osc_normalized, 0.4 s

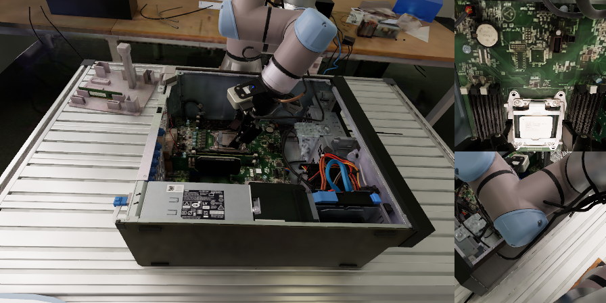R 332 -37 44, 2 -43 -90, 100 1 2, 63. Camera 818 -98 504, -68 7 -73, 2 100 8

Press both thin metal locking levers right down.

[0.002, -0.008, -0.023, 0.000, 0.000, 0.000, -0.44]
